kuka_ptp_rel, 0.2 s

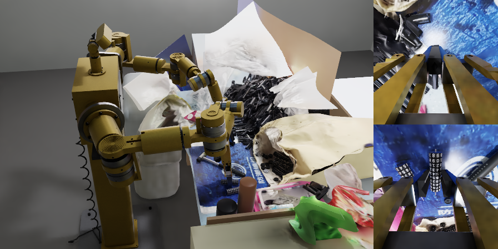R joints 6 71 -8 -70 87 85 -103, 479 -225 23, 17 -2 -98, 18 98 1, 20. L joints -2 102 3 -46 -75 84 -24, 549 49 43, 32 -1 -95, -73 -64 -24, 0. Camera 111 -1490 1211, 11 82 -56, 99 -14 0

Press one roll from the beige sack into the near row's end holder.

R: GRIP(0.0)
L: PTP_REL {A1 -0.83, A2 -0.45, A3 2.85, A4 -0.73, A5 -2.58, A6 -1.54, A7 -0.56}
